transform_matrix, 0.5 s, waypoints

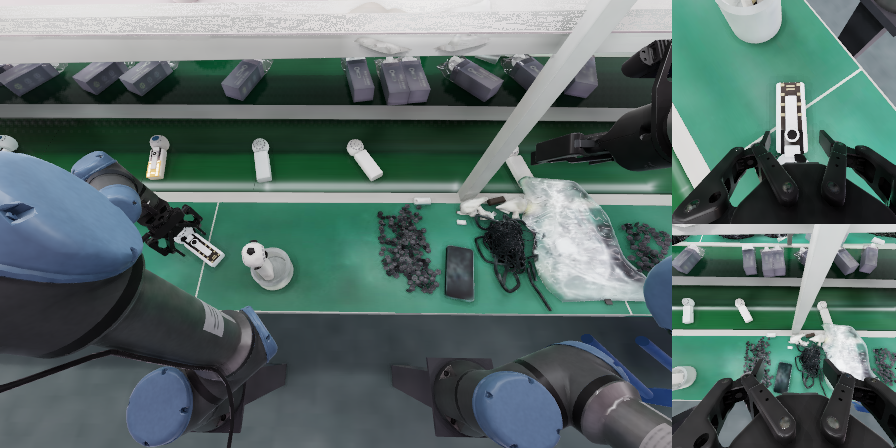R 374 -364 413, 49 0 -87, 1 -100 1, 88. L 374 431 33, -18 -27 -94, -83 55 0, 76. Camera 79 -4 765, 44 2 -90, 1 -100 -1
right matrix: 0.873 0.009 0.488 0.374 0.013 -1.000 -0.003 -0.364 0.488 0.009 -0.873 0.413; gripper: 0.088
left matrix: -0.519 -0.835 -0.183 0.374 -0.788 0.551 -0.274 0.431 0.330 0.002 -0.944 0.033; gripper: 0.076

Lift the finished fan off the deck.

left matrix: -0.520 -0.834 -0.184 0.372 -0.788 0.551 -0.275 0.428 0.331 0.002 -0.944 0.022
